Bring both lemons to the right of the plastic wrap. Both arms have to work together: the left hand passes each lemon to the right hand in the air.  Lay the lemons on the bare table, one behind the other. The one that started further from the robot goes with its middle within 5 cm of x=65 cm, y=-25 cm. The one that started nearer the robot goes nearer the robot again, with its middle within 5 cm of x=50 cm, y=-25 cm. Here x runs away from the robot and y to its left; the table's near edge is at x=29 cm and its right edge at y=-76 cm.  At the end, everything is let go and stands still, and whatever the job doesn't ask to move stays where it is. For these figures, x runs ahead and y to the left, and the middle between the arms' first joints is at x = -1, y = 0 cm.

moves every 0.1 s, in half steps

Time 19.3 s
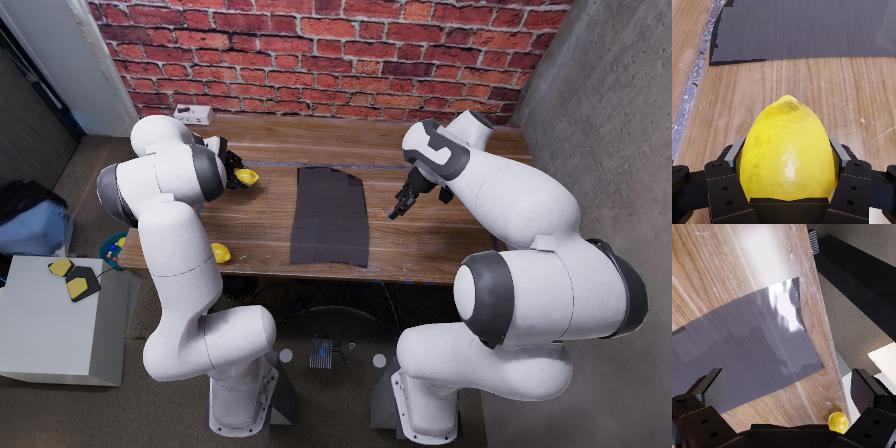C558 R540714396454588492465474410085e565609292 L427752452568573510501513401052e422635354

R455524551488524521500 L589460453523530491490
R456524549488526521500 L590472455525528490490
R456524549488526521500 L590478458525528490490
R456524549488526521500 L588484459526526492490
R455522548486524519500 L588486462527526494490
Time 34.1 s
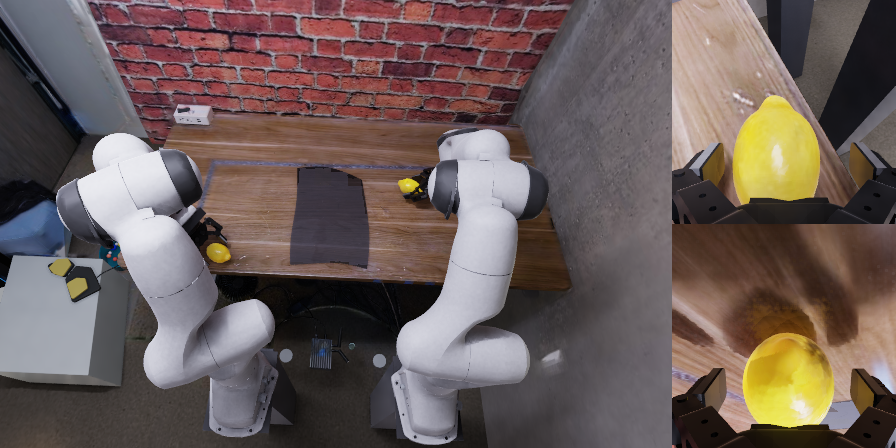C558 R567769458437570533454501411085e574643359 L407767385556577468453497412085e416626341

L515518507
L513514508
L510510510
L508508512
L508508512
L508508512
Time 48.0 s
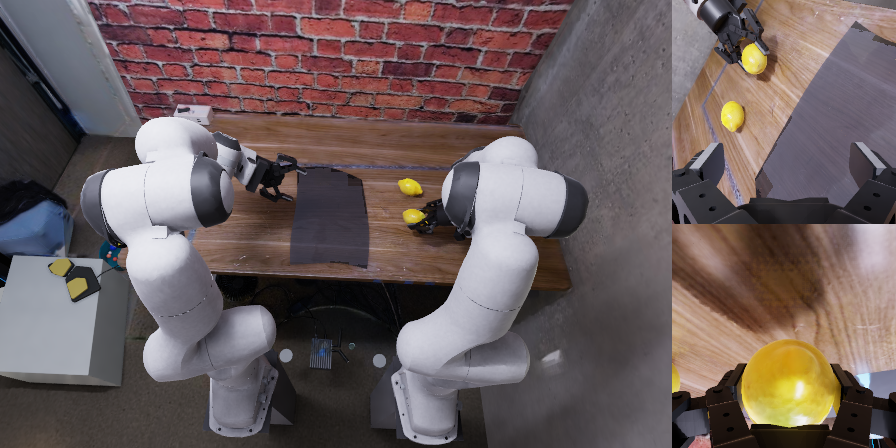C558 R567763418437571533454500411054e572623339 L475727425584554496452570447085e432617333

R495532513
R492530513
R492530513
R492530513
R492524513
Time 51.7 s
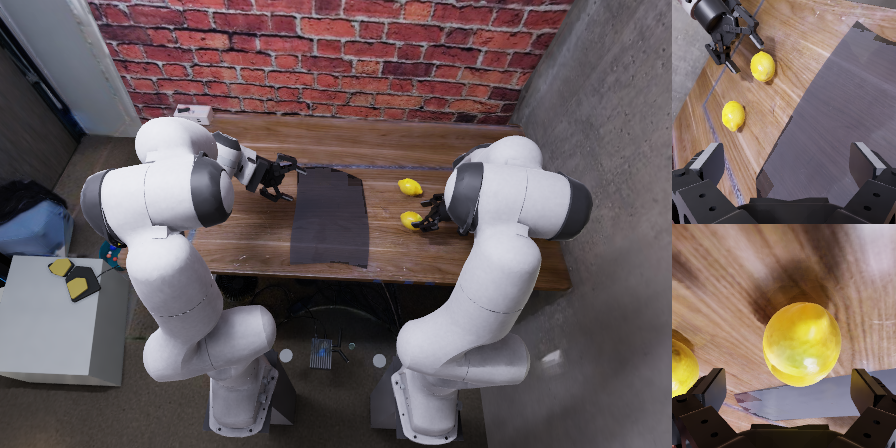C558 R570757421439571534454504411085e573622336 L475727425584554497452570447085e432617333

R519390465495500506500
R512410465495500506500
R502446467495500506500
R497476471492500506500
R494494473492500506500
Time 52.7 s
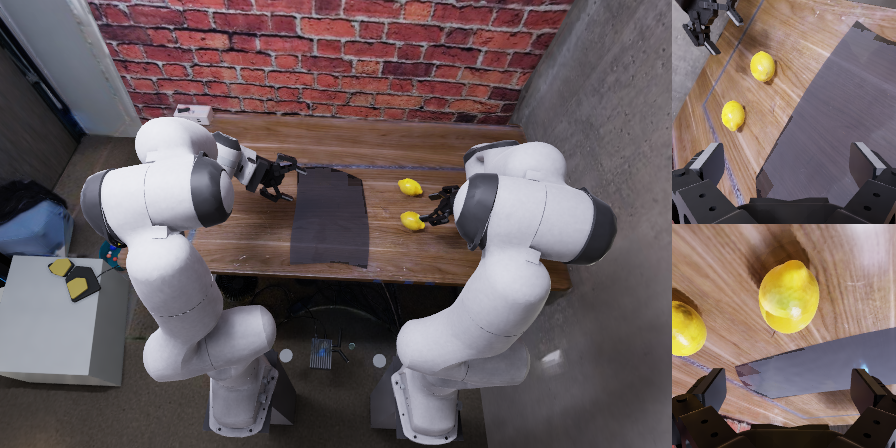C558 R572744417437571533454501411085e573615324 L475727425584554497452570447085e432617333

R501498494
hold
hold
hold
hold
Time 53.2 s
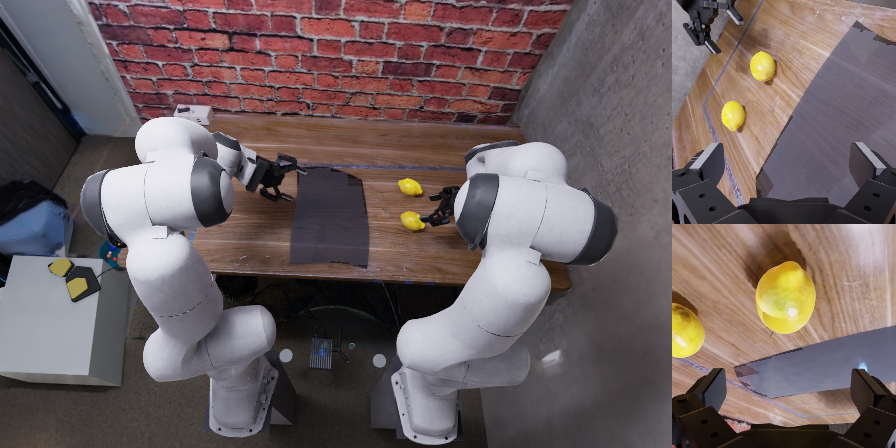C558 R572744417437570533454500411085e573615324 L475727425584554497452570447085e432617333

hold
hold
hold
hold
hold
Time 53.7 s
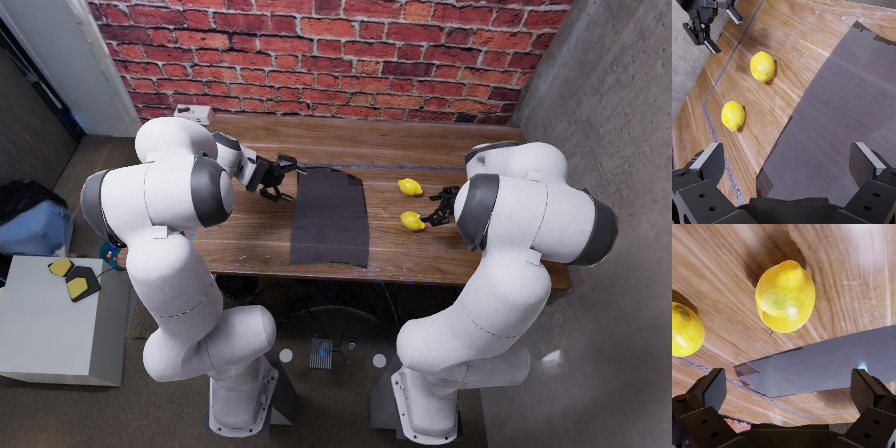C558 R572744417437570533454500411085e573615324 L475727425584554497452570447085e432617333

hold
hold
hold
hold
hold
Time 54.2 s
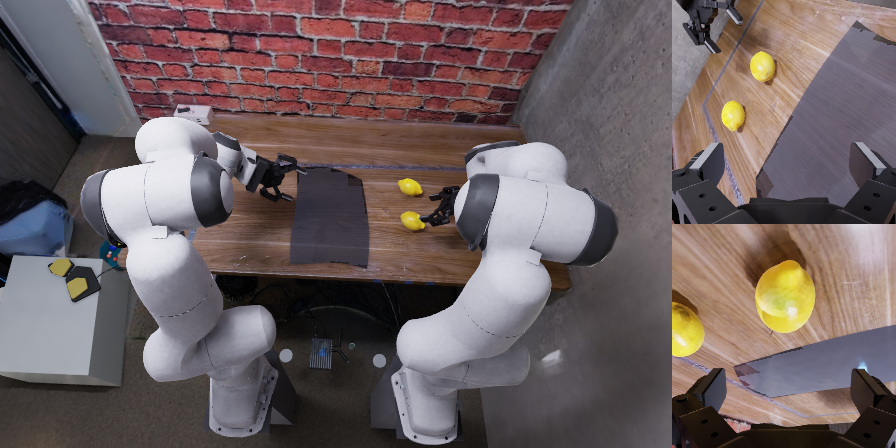C558 R572744417437570533454500411085e573615324 L475727425584554497452570447085e432617333

done
